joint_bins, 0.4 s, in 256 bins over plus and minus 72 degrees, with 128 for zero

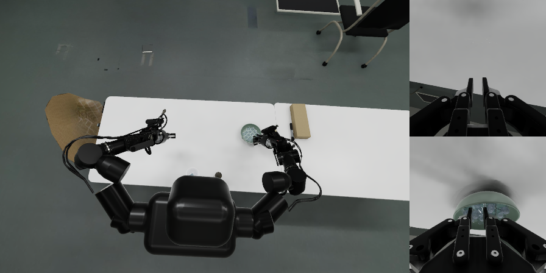R joints 57 -43 -4 47 -98 14 26, 484 -369 46, 51 27 -82, -44 90 2, 22. L joints -103 38 31 -98 18 -12 31, 417 168 176, 38 -20 -90, 1 98 -21, 16. Camera 42 -32 1212, 34 0 -94, 4 -100 2

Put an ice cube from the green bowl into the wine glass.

131 125 129 134 128 131 126 56 128 128 128 128 128 128 128 46
